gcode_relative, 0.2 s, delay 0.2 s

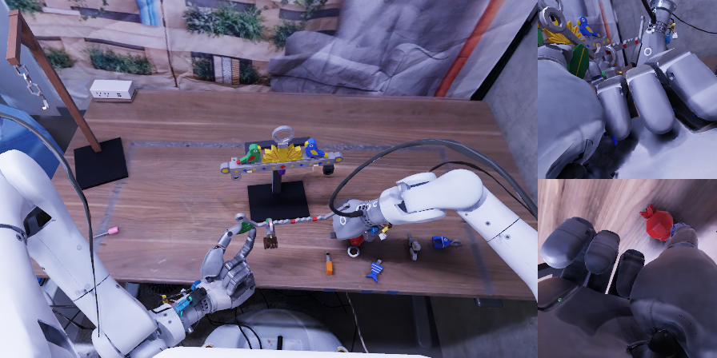R 449 -186 68, 38 -38 -85, -29 -92 28, 54, tips -56 -132 242, -51 -196 241, -19 -135 143, 4 -133 146, 21 -137 140. L 365 81 222, 58 -46 67, 15 -75 -65, 22, tips -78 151 215, -80 184 217, -35 141 113, -14 141 110, 7 145 107. Camera 30 10 881, 58 4 -81, 6 -100 0

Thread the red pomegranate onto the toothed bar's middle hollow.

T1 G91 G1 X2.0 Y-1.8 Z-5.4 A-1.3 B-0.1 C0.4 S56.4
T2 G91 G1 X0.0 Y0.0 Z0.0 A0.0 B0.0 C0.0 S0.0
